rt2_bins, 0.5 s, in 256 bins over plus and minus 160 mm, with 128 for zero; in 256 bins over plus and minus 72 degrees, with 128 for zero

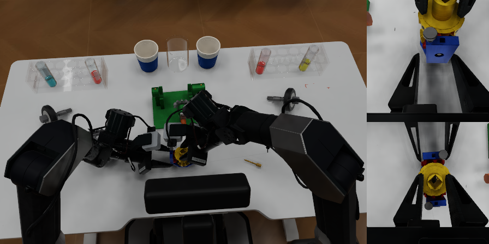R 276 5 75, 7 52 -85, 99 -13 0, 27. L 280 48 26, -4 -86 -51, -100 4 0, 38. Camera -31 16 819, 47 -2 -88, -7 -100 -1

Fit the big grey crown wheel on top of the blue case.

0 129 117 150 131 132 120 181 132 151 139 131 132 132 102
